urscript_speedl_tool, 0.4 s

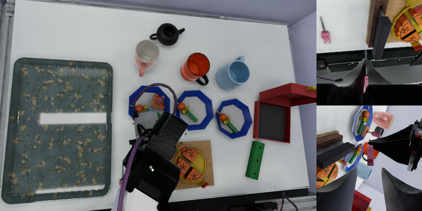R 124 536 -160, -33 46 83, -27 -88 38, 38. L 105 561 -77, 20 98 2, 96 -20 18, 3. Camera 708, 21 97 15, 98 -21 0

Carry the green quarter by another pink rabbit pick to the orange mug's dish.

speedl(in_tool([-0.001, 0.001, 0.029, 0.00, 0.00, 0.00]), a=5) # right
rq_move(135) # right
speedl(in_tool([0.000, 0.000, 0.000, 0.00, 0.00, 0.00]), a=5) # left
rq_move(255) # left
